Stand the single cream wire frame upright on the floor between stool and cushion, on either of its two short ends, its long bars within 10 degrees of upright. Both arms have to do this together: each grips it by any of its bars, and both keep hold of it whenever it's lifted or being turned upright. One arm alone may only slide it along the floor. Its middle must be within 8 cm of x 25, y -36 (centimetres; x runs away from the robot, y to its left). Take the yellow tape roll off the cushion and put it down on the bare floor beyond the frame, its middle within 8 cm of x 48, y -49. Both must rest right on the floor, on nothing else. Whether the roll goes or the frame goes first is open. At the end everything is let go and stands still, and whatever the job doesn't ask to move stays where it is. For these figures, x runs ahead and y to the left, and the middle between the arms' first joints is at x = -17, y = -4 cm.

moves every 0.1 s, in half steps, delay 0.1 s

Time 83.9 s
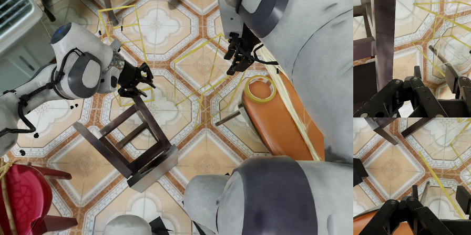C568 R537646347474596487495512599056e533550241 L473681346550587502571458556039e404590236

R547488493508452493500 L449442477
R552490492510444494500 L441434480
R556492493510442494500 L432428482
R557496494511442492500 L432430484
R555498495511446492500 L438438485
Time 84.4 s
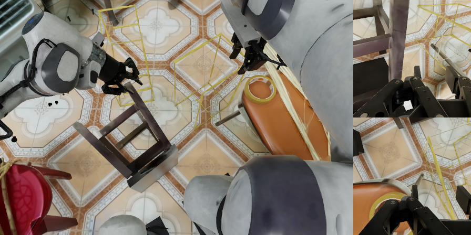C568 R543645347480597486467506594056e534550241 L463671344549587502571458556039e404588229

R545500497508458493500 L456454488
R541502499510462494500 L466462491
R538502500510464494500 L472468494
R538504500510464494500 L474470493
R535506498508470493500 L474470493
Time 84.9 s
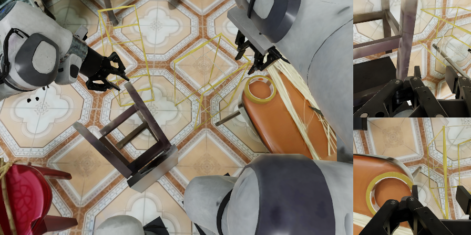C568 R549645346484598487446502584056e535550241 L454664344549587502571458556039e404586225

R533508497508472493500 L477474492
R530508495506474492500 L480476491
R531510494506476494500 L481478492
R529510493506476494500 L484478492
R529510493506478494500 L486480492
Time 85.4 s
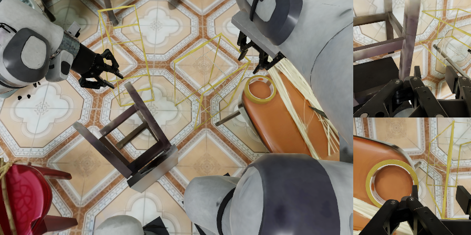C568 R552646347487598488436500577056e535550241 L450662344549587502571458557039e404586224

R528510494506480494500 L486482492
R523508494506484494500 L491484491
R519506494505488496500 L494486490
R517506493503490495500 L497488489
R517504493503490495500 L498488490
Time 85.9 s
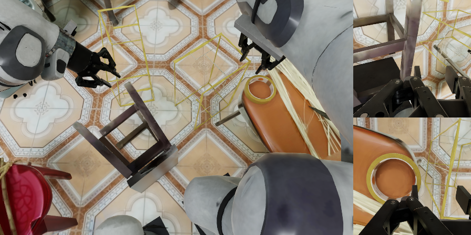C568 R553646347488599489431500573056e536550241 L448661344549587502571459557039e404586224

R517504493503490495500 L498488490
R517504493503492495500 L498490490
R517504493503492495500 L500492491
R517504493503492495500 L502492492
R517504493503492495500 L502492492
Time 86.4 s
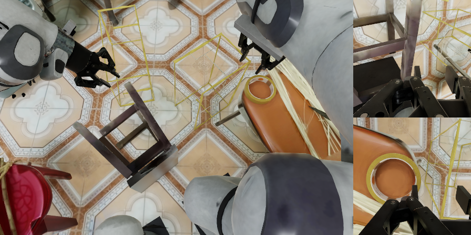C568 R553646347488599489431500573056e536550241 L448660344549587502572458556039e404585224

R517504493503492495500 L502492492
R517504493503492495500 L499496493
R514502491502492496500 L498498495
R508500493
R503498495
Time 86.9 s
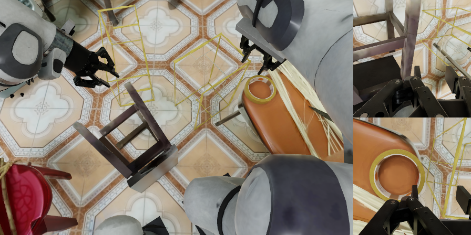C568 R555647346490599489429500570056e536550240 L448659343549587502572458556039e406583224

L504502497
L504502497
L503502499
L501502498
hold
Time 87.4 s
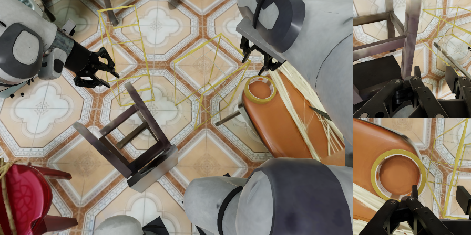C568 R555647346491599490428500570056e537550239 L448659343549587501572458555039e406583224

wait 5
R501500494500494500500
R503500486500486500500
R502506474500474500500
R500514466500464500500
R496528469500470500500
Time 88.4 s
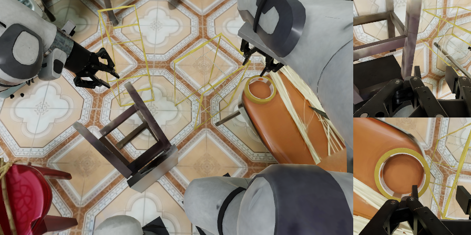C568 R556647344492599489422501563056e537550238 L448659343549587501572458555039e406583224

R494538477502480501500
R494542486502490501500
R496534491
R498528495
R499522497
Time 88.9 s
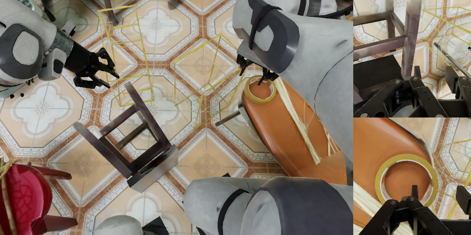C568 R555654340493599489416500554056e537550236 L448659343549587501572458555039e406583224

R501520498
R501520498
R503518499
R502516501
R502516501
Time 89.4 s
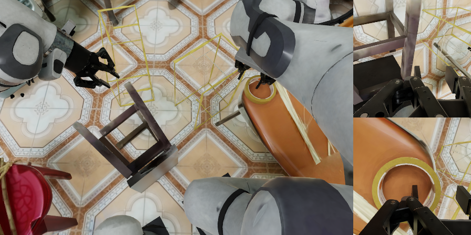C568 R555658339493599489415499553056e537550236 L448659343550587502572458555039e406583224

R503512504
R503508504
R504506505
R504504505
R504504505
R504504505
R504504505
R504504505
R504504505
R504504505
R503504504
R502504505
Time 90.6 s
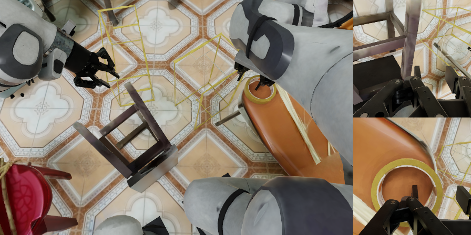C568 R555659339492599489416499554056e537550236 L448659343550587502572458555039e406583224

R502502505
R502500505
R502498505
R502498505
R502498505
R503498504
R503498504
R503496504
R503496504
R503496504
R501498503
R501498503
hold
R501498503498500499460
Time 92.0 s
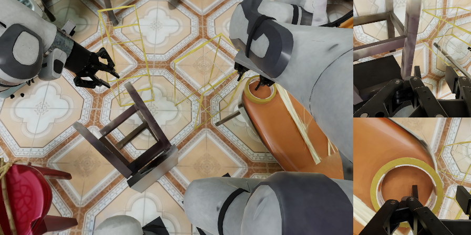C568 R555660339493599489416500554056e537550237 L448659343550587502572458555039e406583224

R501498503498500499460
R501498503498500499460
R500498500497500501460
R500498500497500501475
R498498499497498501484
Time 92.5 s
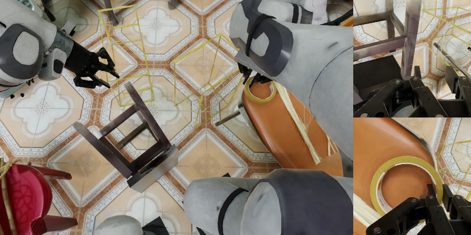C568 R555660340493599489416500554014e537550238 L448659343550587502572458555039e406583224

R499498497497498501488
R497498496497500501488
R497498496497500501488
R497498496
R497498496
R497498496
R497498496
R497498496
R497498496
R497498496
